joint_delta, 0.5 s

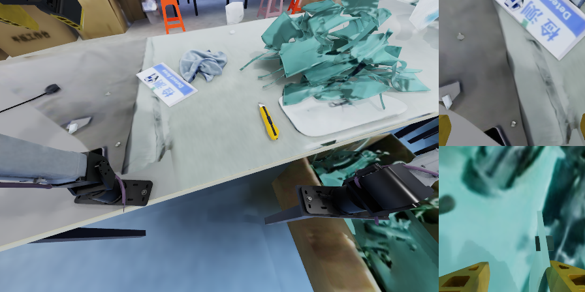R joints -69 191 79 63 0 -37, 137 -683 -364, 22 -61 -76, -58 -71 40, 42. L joints 13 76 97 -84 5 12, 266 359 305, 46 2 -89, 1 -100 -2, 94. Camera -87 1 415, 52 4 -85, 4 -100 -2

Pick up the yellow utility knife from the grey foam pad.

R493396320587480477501 L472467433546562552492
